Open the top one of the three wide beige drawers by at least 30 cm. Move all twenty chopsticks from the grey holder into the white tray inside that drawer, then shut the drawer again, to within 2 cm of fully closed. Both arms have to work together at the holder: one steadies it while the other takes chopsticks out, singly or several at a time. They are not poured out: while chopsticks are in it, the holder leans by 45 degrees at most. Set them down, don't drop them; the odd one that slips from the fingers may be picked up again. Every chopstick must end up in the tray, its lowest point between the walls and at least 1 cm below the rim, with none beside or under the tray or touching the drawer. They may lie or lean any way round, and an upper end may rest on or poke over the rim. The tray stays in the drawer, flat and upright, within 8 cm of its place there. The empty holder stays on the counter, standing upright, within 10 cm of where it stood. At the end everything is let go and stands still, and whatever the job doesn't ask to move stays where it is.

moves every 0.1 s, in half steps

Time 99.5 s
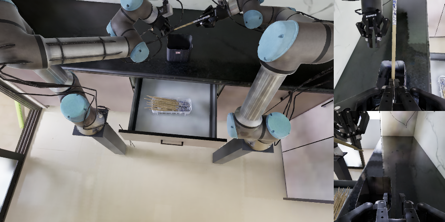C569 R547712459418557504505500600026 L513703432551582527509526404004

L527742323470502550496
L512686361477502539496
L484716331481502551496
L481662371487502540496
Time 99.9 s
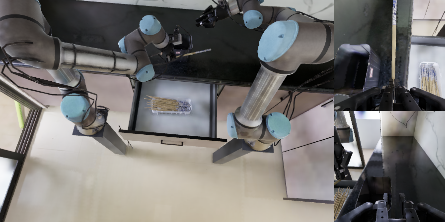C569 R547712459418557504505500600026 L515730411534593517504516401004

L446716322490502558496
L451668361492502547496
L413698334498502561496
L425648377500502546496
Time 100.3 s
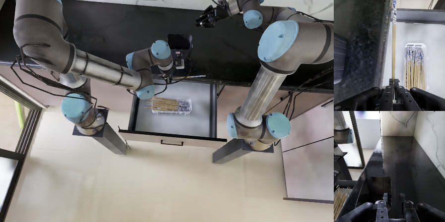C569 R547712459418557504505500600026 L509752392513598513500513401004

L393662365507502556496
L372656372514504557496
L364644385518506556496
L379614411518506546496
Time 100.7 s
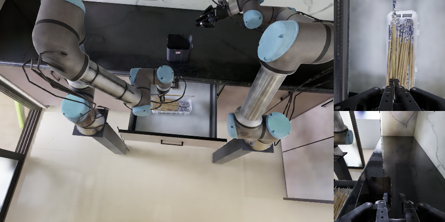C569 R547712459418557504505500600026 L496771377491598516495516401004

L414574445514504532496
L446542471511504519496
L470522486506502511496
L485512494503500506496
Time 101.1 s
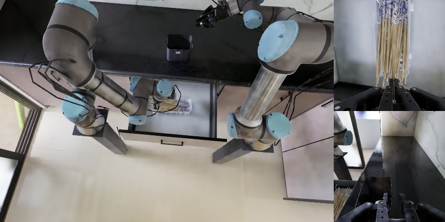C569 R547712459418557504505500600026 L488778371482596521492520402004

L492506499
L496504501
hold
hold
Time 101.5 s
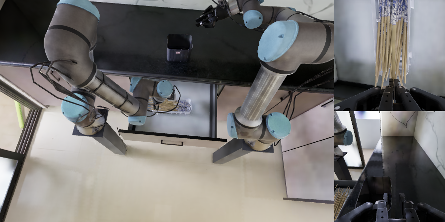C569 R547712459418557504505500600026 L487778371480596522492520402004

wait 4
L502510500
L502522500500500502496
L502534500
L500542500501502504496
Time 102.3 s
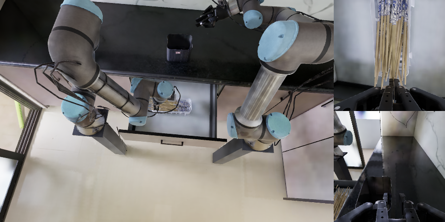C569 R547712459418557504505500600026 L487781371480595522492520402004

L500546500
L500544500501500504496
L500542500501500508496
L500540500499500510496
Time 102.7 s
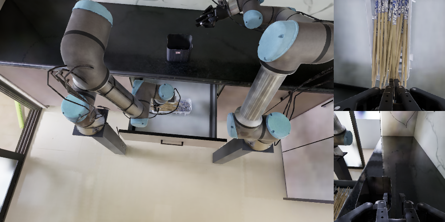C569 R547712459418557504505500600026 L487786371478595522491520403004

L500534500499500508496
L500528500499500506496
L498518498501500504516
L500510498500500502516
